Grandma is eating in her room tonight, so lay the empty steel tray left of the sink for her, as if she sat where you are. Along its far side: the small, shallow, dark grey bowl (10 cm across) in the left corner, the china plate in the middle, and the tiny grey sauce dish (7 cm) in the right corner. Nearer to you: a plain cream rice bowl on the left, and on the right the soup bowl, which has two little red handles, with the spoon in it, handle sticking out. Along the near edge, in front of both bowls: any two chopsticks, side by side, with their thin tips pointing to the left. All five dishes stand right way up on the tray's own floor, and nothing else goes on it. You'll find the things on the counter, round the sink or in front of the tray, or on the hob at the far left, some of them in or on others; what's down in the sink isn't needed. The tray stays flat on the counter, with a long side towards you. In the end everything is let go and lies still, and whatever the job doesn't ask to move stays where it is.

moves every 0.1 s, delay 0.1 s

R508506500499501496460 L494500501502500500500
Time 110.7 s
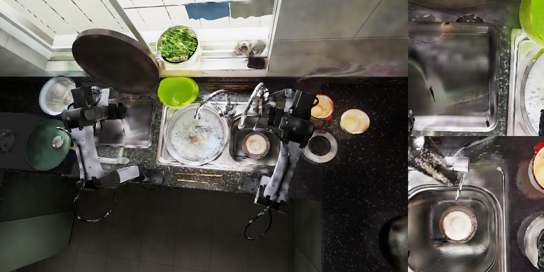C574 R541719318500589545599505491094 L361720333503590543600499496094

R517511500498502492460 L487501502505500500500
R526528496492507488460 L469505498505495500500
R533539492487511485475 L455506493506492501500
R539551487480516479485 L440506487506485502500
R543555485476519474500 L431508484507481502500
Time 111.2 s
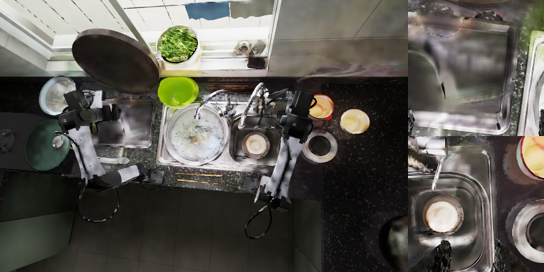C574 R547730315510594533599494486032 L349725331498590543600498508094

R545558485475520469500 L424514482505474502500
R545559485475520466500 L420518483504469501500
R544555485479517467500 L419518482503467502500
R542551486483515469500 L415519481502465503500
R536540488489510477500 L412516480503464505500
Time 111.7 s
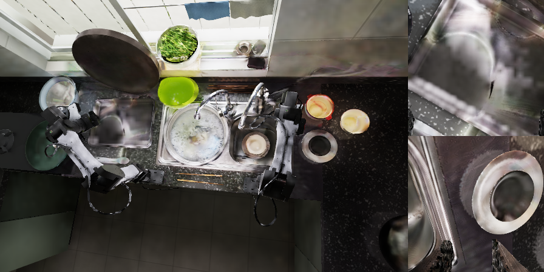C574 R560757307543590492588457479031 L319732322480589541588498547094

R530531491494505484500 L411512480504463506500
R522518494498503491500 L412510480504464507500
R517511493499503494500 L412509480504464506500
R511505495498502496500 L413510480503467506500
R507503495497501497500 L413508479503469506500
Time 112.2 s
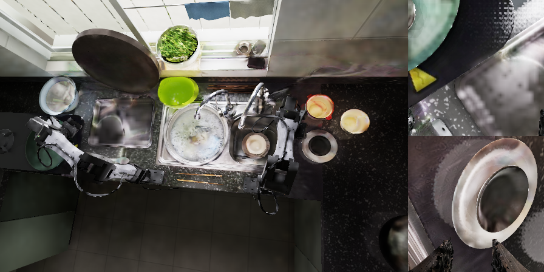C574 R567768304553583484580444477031 L288743313464589527558499582094

R505501494497500498500 L418512480503473506500
R505501493496500498500 L422516482502477505500
R505501493496500498500 L440523490501485504500
R504501493496500498500 L456528497500492503500
R504501492496500498500 L473523501500496502500
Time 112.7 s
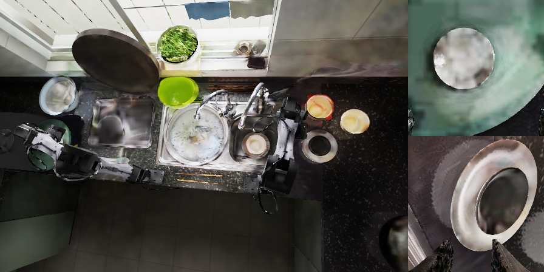C574 R568768305553583484580444477031 L262754307458589516532498595094

R504501492496501498500 L481516501500497502500
R503501492496501498500 L487501499500498504500
R503500492496501498500 L490491497501498505500
R504500492496501498500 L492491496500498504500
R504500492496501498500 L494492496500498503500
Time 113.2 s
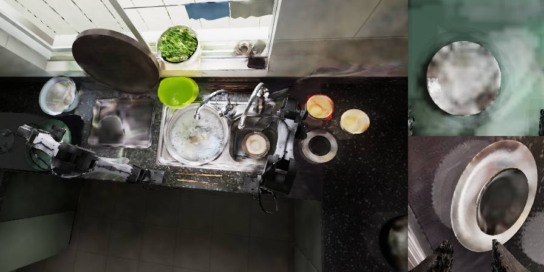C574 R568768305553583484580444477031 L258759309457589516531498595094

R504500493496501498500 L494492496500498503500
R504500493496501498500 L494492496500498503500
R504500493497501498500 L494492496500498503500
R504500493497501498500 L494492496500498503500
R504500493497501498500 L494492496500498503500
R504500493496501498500 L494492496500498503500
R504500493496501498500 L495493497500498503500
R503500493497500498500 L496493498
R503501494497500498500 L497493500
R503501494497500498500 L498494500
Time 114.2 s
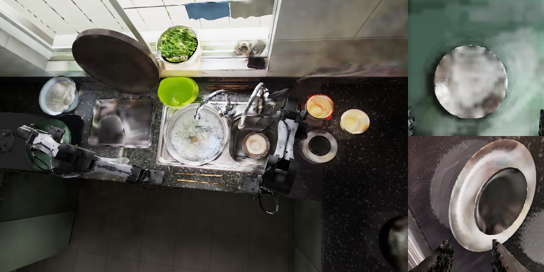C574 R568768304554583484579444477031 L257759307455588515529499596094

R503499495497500498500 L498494500
R502499495497500498500 L499494500
R502499495497500498500 L499494501
R502499496 L499494501
R502500496 L499494500
R502500496 L499494501
R502500496 L499494501
R502500496 L499494501
R502500496 L499494501
R502500496 L499494501
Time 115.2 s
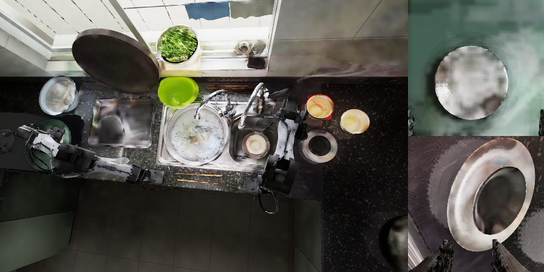C574 R569768304555582483579443477031 L257759307455588514529499596094

R501501496 L499494501
R500501497 L499494501
R500501497 L499494500
R500501498 L499495500
R500501498 L500496500
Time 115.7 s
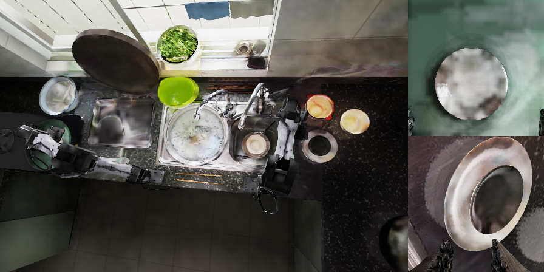C574 R569768304556581483578442477031 L256758307455588515529499596094

R500501498 L500497500
R500501498 L500497500
R500501498 L500497500
R500500498 L500497500
L500497500
L500497500
L500497500
L500497500
L500498500
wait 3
L495503501500501500500
L489507502500502501500
L485510503500503501500
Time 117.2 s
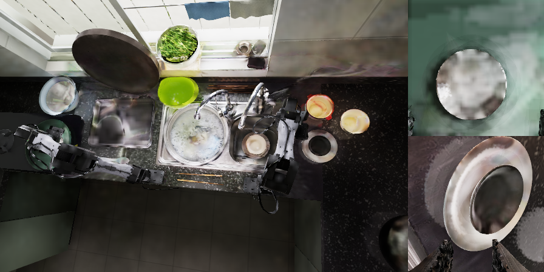C574 R569768303556581482578442478031 L256757308454587515529499596094

L482515504500504501500
L485525504499504498500
L489534505499504496500
L493539505498503494500
L494537505499503494500
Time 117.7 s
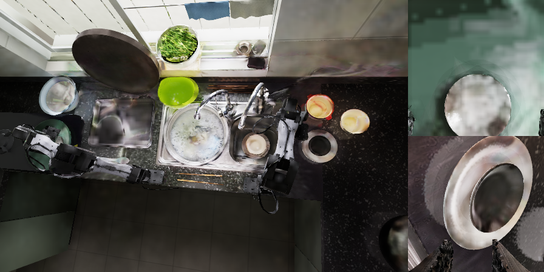C574 R569768303555581481578442478031 L251756308449584516529500596094

L495536505499503495500
L496535505499503495500
L497534504499503495500
L499535504498503494500
L502537501498501492500
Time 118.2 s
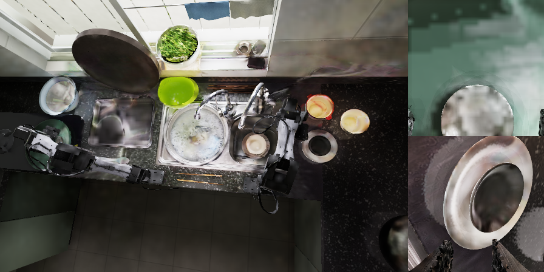C574 R569768303555581481578442478031 L248758309448584517529499596094

L505537498498500492500
L505535498498500492500
L505534499498500492500
L506534499498500492500
L506534499498500492500
L506534499498501492500
L506534499498501492500
L506534499498501492500
L506534499498500492500
L506534500498500492500
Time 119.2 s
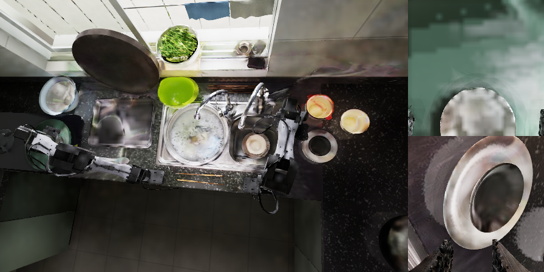C574 R569768303555581481578442478031 L248759309448584516529499596094

L506532499498500492500
L506528500499501493500
L506526500499501494500
L506526499499500494500
L506525499499500494500
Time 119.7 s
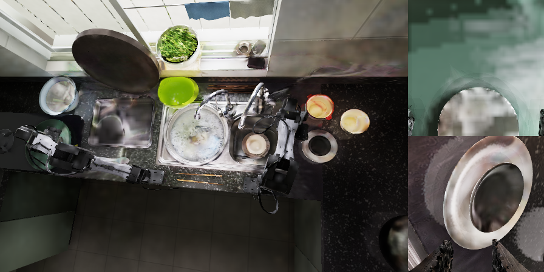C574 R569768303555581481578442478031 L248762309449585516529500596094

L506524500499501494500
L505523500499501494500
L505523500499501494500
L505523500499500494500
L505523500499500494500
L505523500499500494500
L506523500499501494500
L506523500499501494500
L505521500499501494500
L505518500499500495500
